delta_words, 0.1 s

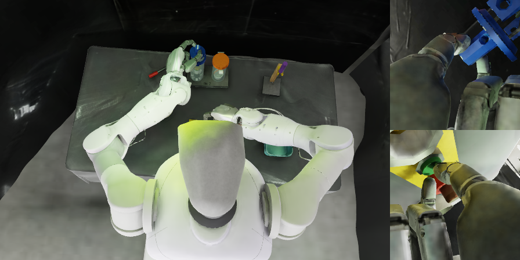R 71 1242 396, -48 85 -20, 39 1 -92, 7, tips -42 -86 194, -41 -99 193, -25 -78 96, -5 -81 91, 14 -87 81. L 24 1042 656, 73 32 60, -64 1 77, 18, tips -44 81 194, -44 108 194, -26 76 99, -5 79 94, 13 84 83. Camera 1285, 1 96 29, 100 -1 0

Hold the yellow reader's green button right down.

R right 1 down 1 away 1 tipaway 0 close 1t499501500m500500500 L down 2 close 18t500500500
